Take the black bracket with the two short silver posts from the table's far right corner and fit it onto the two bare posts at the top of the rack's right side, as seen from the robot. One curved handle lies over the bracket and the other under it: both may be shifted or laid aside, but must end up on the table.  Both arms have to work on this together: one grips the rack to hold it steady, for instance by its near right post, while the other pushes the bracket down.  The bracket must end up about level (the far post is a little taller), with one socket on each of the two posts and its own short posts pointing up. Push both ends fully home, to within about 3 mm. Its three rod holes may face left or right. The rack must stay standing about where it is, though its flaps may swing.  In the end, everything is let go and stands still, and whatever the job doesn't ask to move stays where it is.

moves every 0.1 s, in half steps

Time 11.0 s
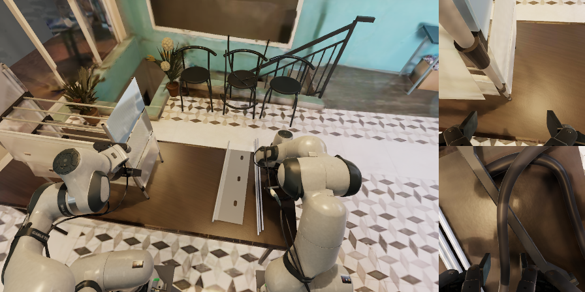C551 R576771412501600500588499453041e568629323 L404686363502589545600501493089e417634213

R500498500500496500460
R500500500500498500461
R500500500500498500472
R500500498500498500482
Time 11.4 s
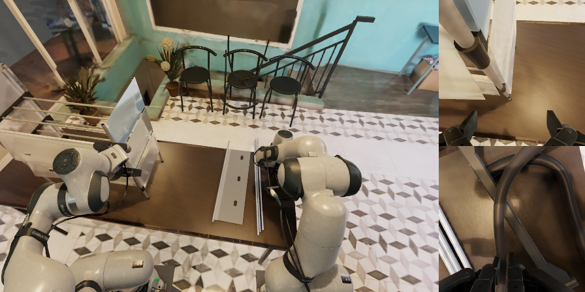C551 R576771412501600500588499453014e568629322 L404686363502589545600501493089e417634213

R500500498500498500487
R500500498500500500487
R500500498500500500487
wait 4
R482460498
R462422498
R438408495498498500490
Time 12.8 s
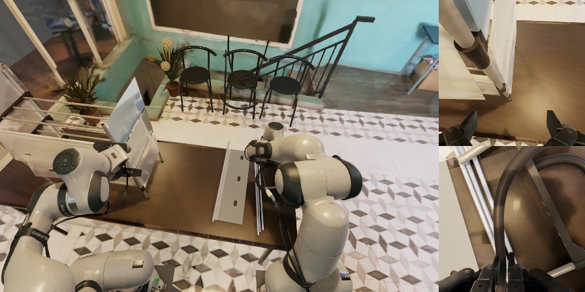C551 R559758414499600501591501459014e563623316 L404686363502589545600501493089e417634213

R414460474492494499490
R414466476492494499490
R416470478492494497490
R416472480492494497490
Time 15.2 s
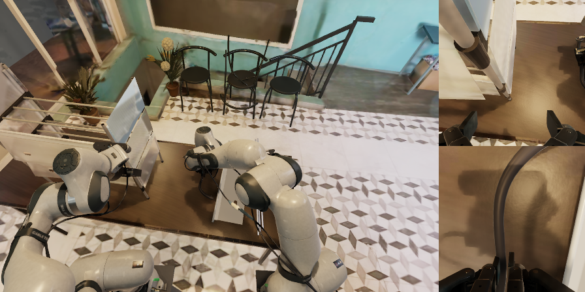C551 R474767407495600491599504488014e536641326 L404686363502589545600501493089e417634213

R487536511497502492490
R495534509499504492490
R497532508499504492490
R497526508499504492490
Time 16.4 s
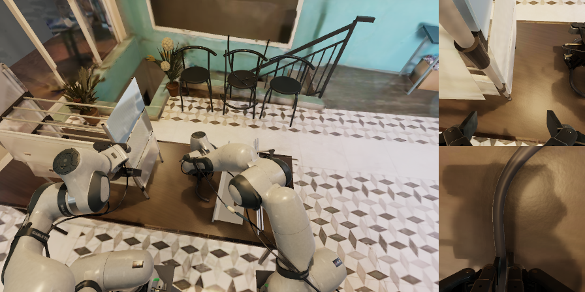C551 R469777407496599490599503488013e532649330 L404686363502589545600501493089e417634213

R511502507501504492490
R511502505501504492490
R513502506501502492490
R513502506501502492490
R513502506501502492490
R513502506501502492490
R513502506501502492490
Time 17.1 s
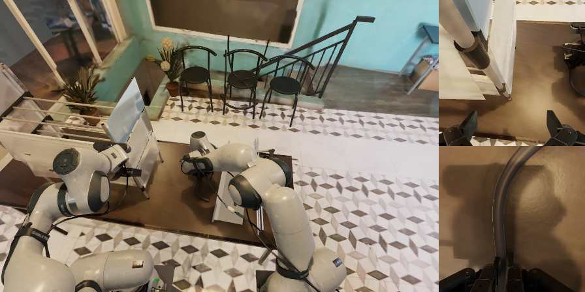C551 R469777407496599490599502488013e532649330 L404686363502589545600501493089e417634213

R512502503501504494490
R510502501
R506502499
R506502499
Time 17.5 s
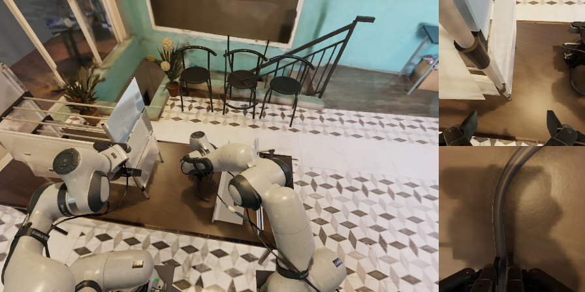C551 R469777408498600491599501487013e532650330 L404686363502589545600501493089e417634213

R506502499
R506502499
R506502499
R506502497
R504502498
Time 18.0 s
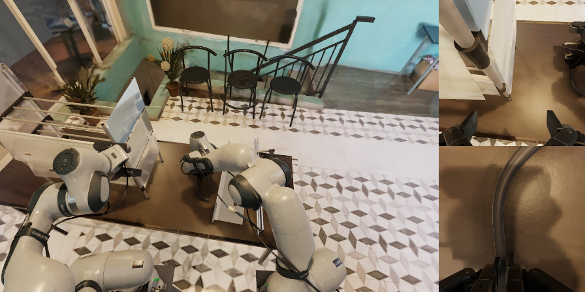C551 R470777408498600491599501487013e532650330 L404686363502589545600501493089e417634213

R504502498
R504502498
R504502498
R504502498
R504502498
R504502498
R504502498
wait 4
R502502498500500500522 L497488490508504497466
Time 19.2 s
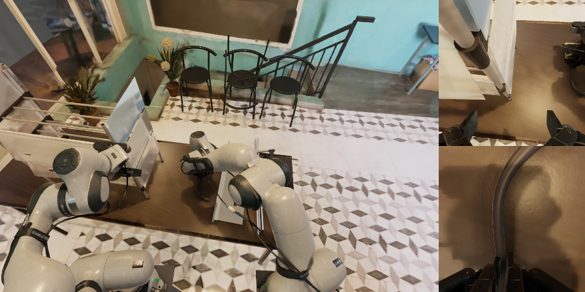C551 R470777408498600491599500486013e532650330 L404686363502589545600501493088e417635213

R502502498500500500522 L496474479517506496466
R514474498500500500521 L495466475521508494468
R525446495500500500511 L495462469525510495478
R533418492 L498466468525510495487
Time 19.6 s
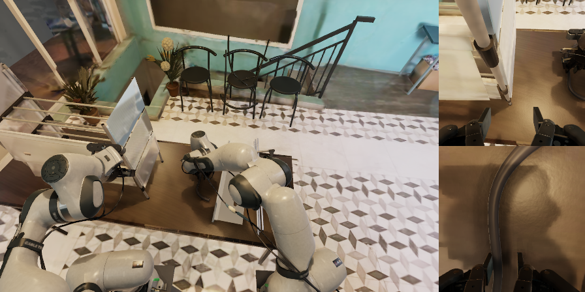C551 R472776408499600490599499486035e532649330 L402682361505586551600500491057e417640209

R527418489 L501476472519508496500
R544414483502508502500 L503478474517508496500
R559418475502516502500 L501476476517508496500
R574422468502526502500 L499472476519510494500
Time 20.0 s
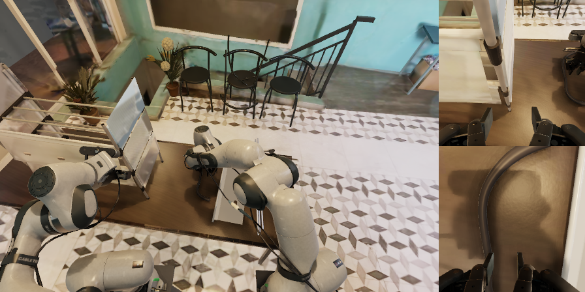C551 R479767409500600491598498481035e536642327 L402678359508581558599499488055e416648204

R585426465504532502500 L499470476521510494500
R587430464504536504500 L499468476521510494500
R585434463505536507500 L499468474521510494500
R585442463507538507500 L499466476521510494500
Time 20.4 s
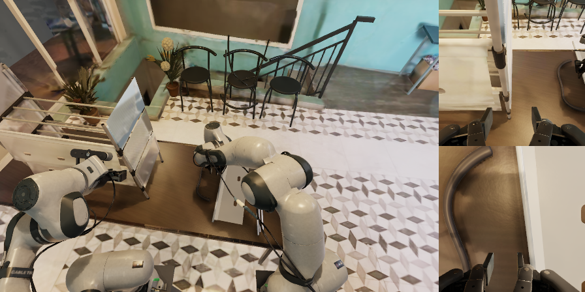C551 R493760407501600491594496465035e541633322 L400673357512575565599498485055e415656200

R585446465509538507500 L497466477521510494500
R585450465509538507500 L497468477521510494500
R585454465511538507500 L496468479521510494500e512562479
R586458468511538507500 L498466482521510494500e516556482
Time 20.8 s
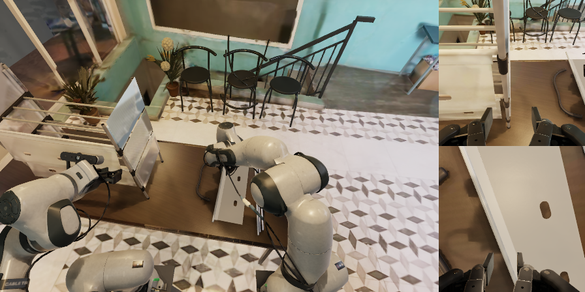C551 R507756404500600493585496448035e547626316 L399667355516568571598497481055e414662197

R586460468511538507500 L496466483523510495500
R556466472509526507500 L497476488517508496500
R555466474509526507500 L499476490517508496500
R557468476511528507500 L501472492519508494500e513532491
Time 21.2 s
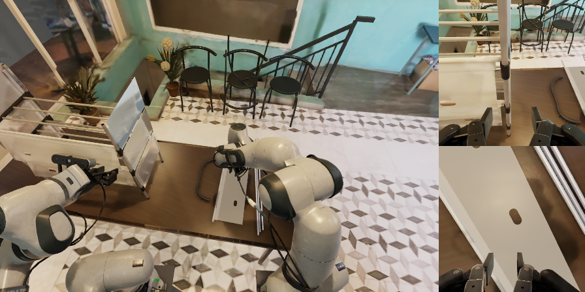C551 R519754402500600494577496436035e551621311 L398664353520563575597497477055e416666196

R569470478511534507500 L499468494521510494500e515532494
R552472482511526507500 L498474496517506496500
R557472480511528507500 L494472497519506496500
R561472481511530507500 L494468497519506496500
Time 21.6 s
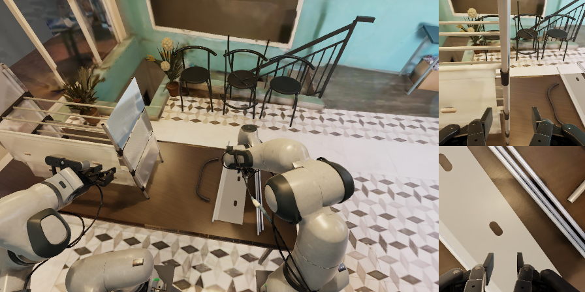C551 R530752400499600496567498426035e554618307 L397660353523557579597496474055e417669196

R571474478511534505500 L494462499523508495500e507520495
R581474477511536505500 L496458500523508495500e506516497
R585476478511536505500 L494456501523508495500
R583476477513536506500 L490456503523508495500
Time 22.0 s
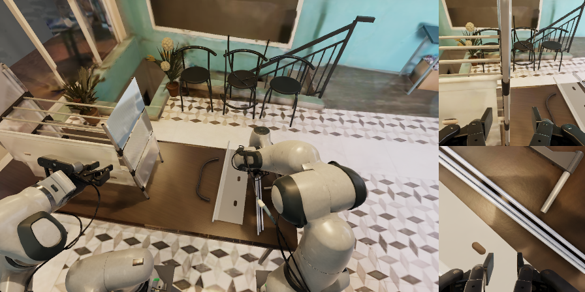C551 R544752397500600498553498415035e558616303 L396655353527549583595496471055e417670195

R583478479513536506500 L489454505523508495500
R581480479513538506500 L493452507525510495500e490500499
R581482481513538506500 L499450510525510495500e488496501
R552482486511526505500 L501460508519508496500
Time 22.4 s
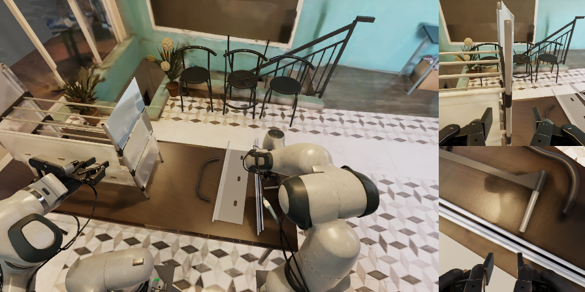C551 R559752395500600500537500407035e562614300 L394650354531540586594497467055e416670195

R552484488511526505500 L496466514517506496500
R554486488511528505500 L496468518517508496500
R562488489513532506500 L497466524517508494500e471476505
R552488490514526504500 L503472523515510496500e477472507
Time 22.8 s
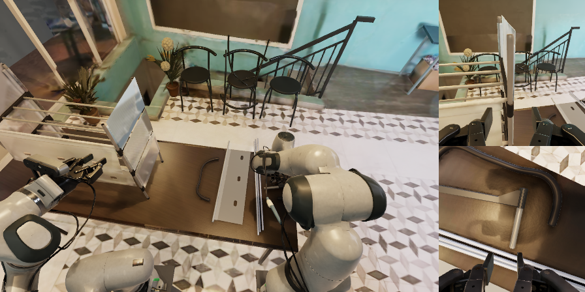C551 R569753393501600501524501403035e564613299 L394646355534533588594498465055e415670195

R543492493512522503500 L505480527513508495500
R531496494512520503500 L503486527510506497500
R525496497512518503500 L503488525510506497500
R520498498512516503500 L507490523510506497500e477476505
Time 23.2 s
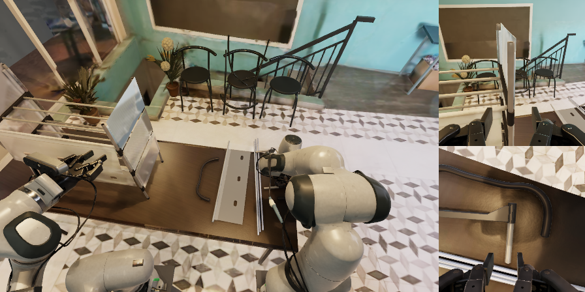C551 R576754391501600502515502401035e565613299 L394645358536529589593499463055e414668196

R516496500512514503500 L508492521510506497500e483478506
R512496503512512503500 L506494519508504499500
R509496505510510503500 L504496519506502499500
R509496505510510503500 L504496517
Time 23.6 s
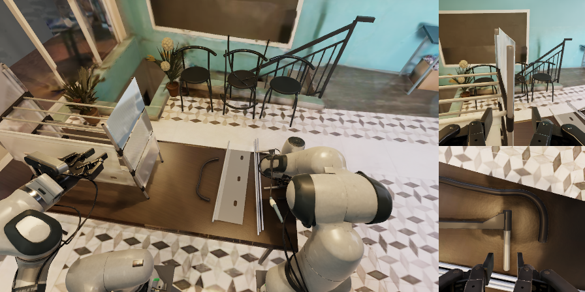C551 R579755390501600503509503400035e566613299 L394644359538525589592499461055e413666196

R511498505510510503500 L506496517506504499500e495478507
R509498507510508503500 L508494515506504499500e497478508
R505498509510506503500 L506496515
R501496510510504503500 L503498512
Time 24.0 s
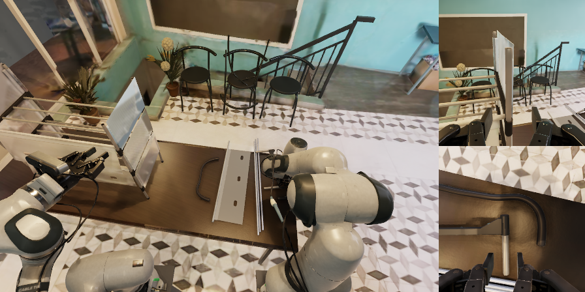C551 R581756390501600503506503400035e566613299 L395644360540523589591498460055e413664197

R497496512510502503500 L501498510
R495494511510502503500 L499496508
R495494511510502503500 L499496506
R495494509510502501500 L501496506
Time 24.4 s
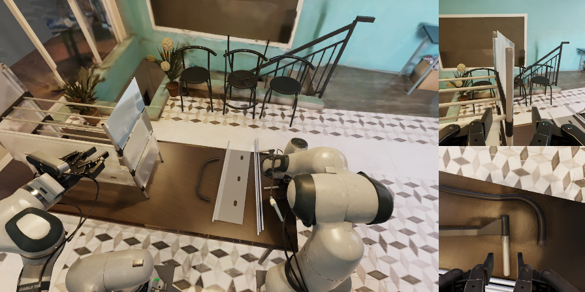C551 R582756390501600504505504400035e566613299 L395644361539523589592499460055e413664197

R495494509508500501500 L501496506
R495494509508500501500 L501496506
R495492511508500501500 L500496504
R495492511508500501500 L500496504
R495492511508500501500 L500496504
R495492511508500501500 L500496504
R495492511508500501500 L500496504
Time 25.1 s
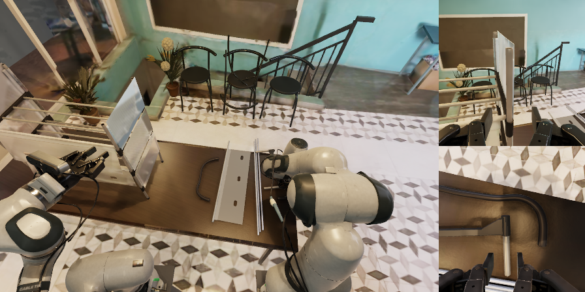C551 R582756390501600505505505400035e566613299 L395644361539523589592499460055e413663197

R495494507508500503500 L502496504
R494496503 L502498504
R492496499 L502498502
R494496499
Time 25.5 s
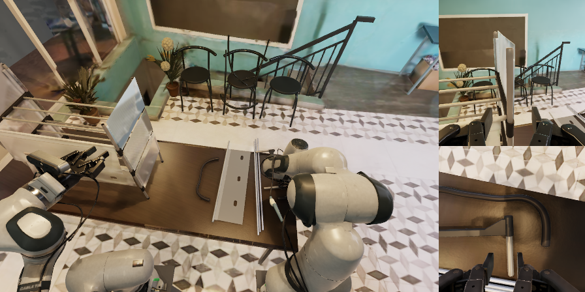C551 R582756391501600507504507400035e566613299 L395644361539523589592499460055e413663197

R494494499
R494494499
R494494499
R494494499
R494494499
R496496498
R498496498
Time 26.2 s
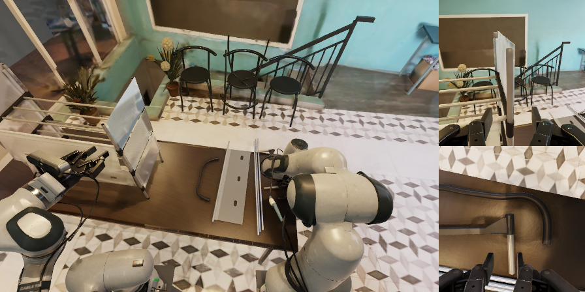C551 R581756391500600507504507400035e566613299 L395644361539523589592499460055e413663197

R500496496
R500494496
R498494496
R498494496
R498494496
R500496498
R500496498
R500496498
R492526497 L505506523500498500500
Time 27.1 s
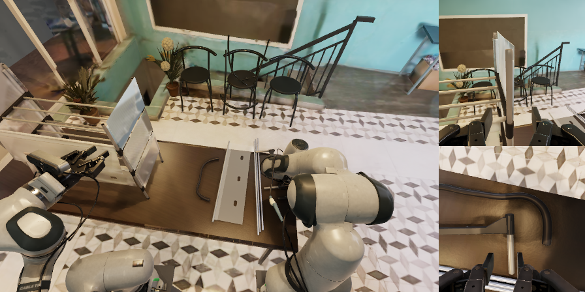C551 R581756391500600508505508400035e566613299 L395644362539522589592499460055e412662197

R486554498500496500500 L511510546500496500500
R484566498 L516514552
R490580503 L518520552498498502500e463444524
R495580507 L515522544e473450523
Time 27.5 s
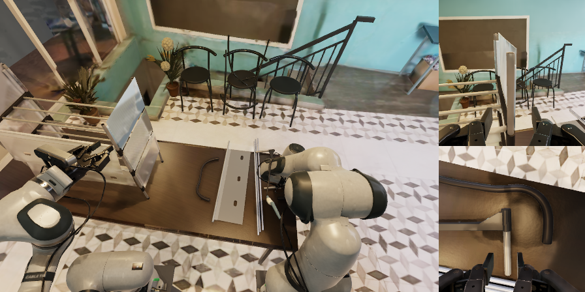C551 R578762390499600508506508401035e566615303 L397644368538521590592499461055e406657199

R499574510 L508518535
R501556512498498498500 L501514522
R502546514 L500508518
R504538517 L500504514
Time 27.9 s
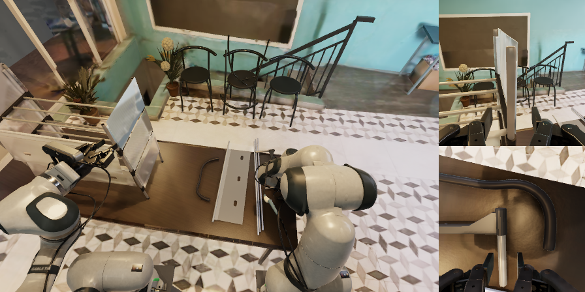C551 R578770389500600508507508401035e565618308 L398647372537523590592499462055e404653202

R504536519 L503502512
R504536519 L503502512e501482508
R504532517 L501500510e507484507
R504530517 L501502512
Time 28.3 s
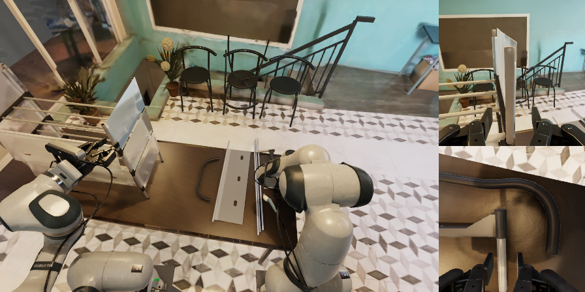C551 R578772390500600508507508401035e565620311 L400647374538522590592499461055e402650203

R502528516 L498504514
R502528516 L500504516
R502526514 L501502512
R502522514 L501500508
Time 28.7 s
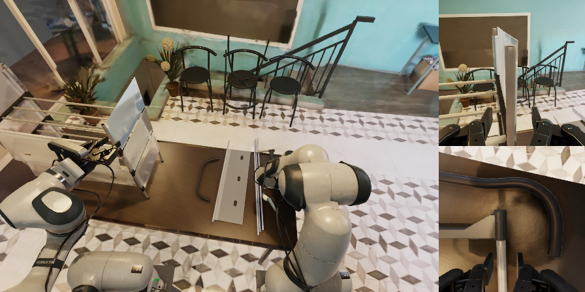C551 R578774390500600508507508401035e565620312 L400647376537523590592499462055e401648204

R502518514 L500498504
R502516514 L496498502
R502514514 L496498500
R503516512 L496498500
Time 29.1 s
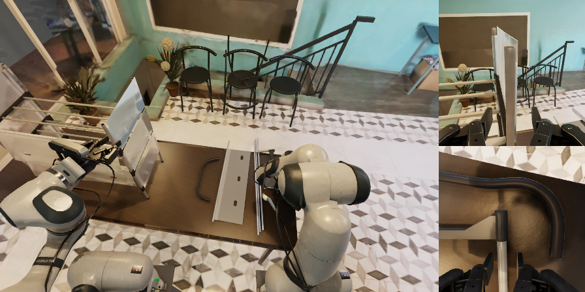C551 R578775391500600508507508401035e565621313 L400647376538523590592499462055e401648205

R503514510 L496498500
R501512508
R501510508
R501510508
R501510508
R501510508
R501510508
R501508508
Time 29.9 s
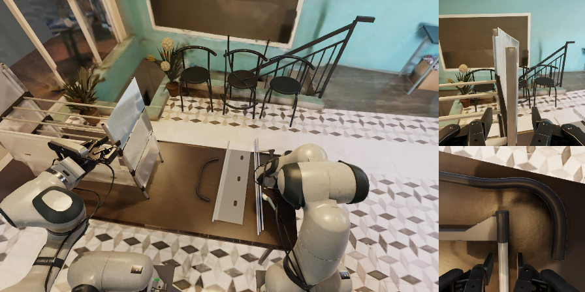C551 R578775391500600508507508401035e565622314 L400647376537523590592500462055e401648205

R501508506
R502506504
R502504502
hold
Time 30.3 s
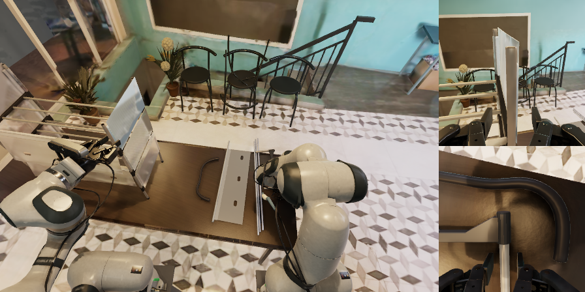C551 R578776392500600508507508401035e565622315 L400647376537523590592500462055e401648205

hold
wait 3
R498500500500500500466 L500502498500498500460
R498500500500500500466 L500502498500498500460
R498502500500500500470 L500502498500498500460
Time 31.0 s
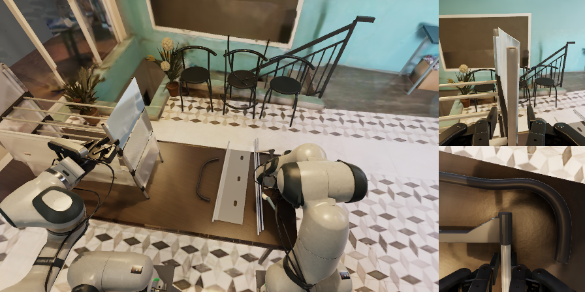C551 R578776392500600508507508401017e565622315 L400647376537522590593500462039e401648205

R498502498500500500480 L500502498500498500460
R500502498500500500488 L502502498500498500467
R500502498500500500488 L502504498498500500476
R500502498500500500488 L502504498498500500485
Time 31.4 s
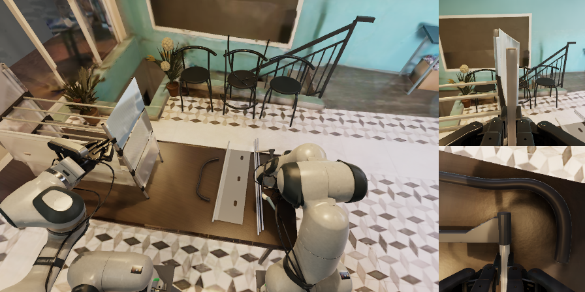C551 R578776392500600508507508401012e565622315 L400647376536522590593500463014e401648205

L502504498498500500487
L502504498498500500487
L502504498498500500487
L502504498
L502504498
L502504498
L502504498
R496472498 L502504498
R494442497 L502504498
R490412497 L502504498
R491414495 L502504498
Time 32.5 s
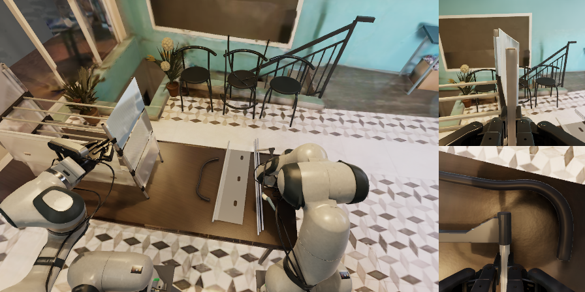C551 R578773394500600509508509401012e565621313 L400647376536523590593500463014e401647205

R472404485497500506490 L502504498
R456402477495500509490 L502504498
R443400469495500511490 L502504498e518494500
R451414470497502510490 L502504498e520494500
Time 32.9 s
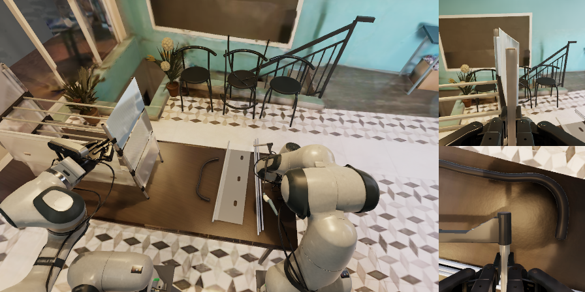C551 R573762394496599509509510401012e565616305 L400647376536523591593500463014e402647205

R445412470496502516490 L502504498
R439412467495500522490 L502504500
R431404468497500528490 L502504502
R445418471497498522490 L502504502
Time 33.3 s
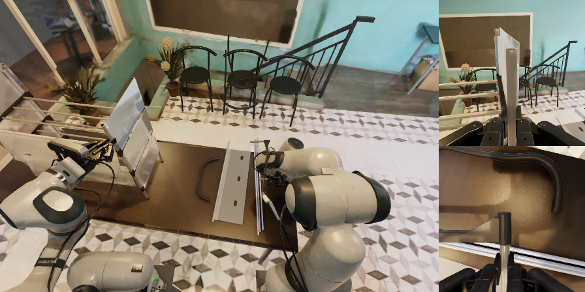C551 R566753393488599509508510401012e565613297 L400647376536523591593500464014e404647205

R447414472499496524490 L502504502
R443410469497494524490 L502504502e516490504
R437404469499494528490 L502504502e518488504
R449416472497494524490 L502504502
